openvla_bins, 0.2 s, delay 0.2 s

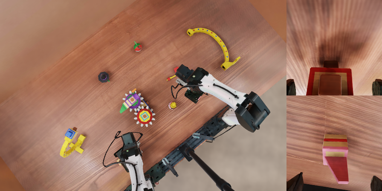R 265 -11 1196, 21 23 95, 61 -79 6, 65. L -108 330 1218, -39 39 83, 62 78 -7, 65. Camera 1273, 0 -9 -100

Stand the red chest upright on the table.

128 128 128 128 128 128 184 128 127 128 128 128 128 183
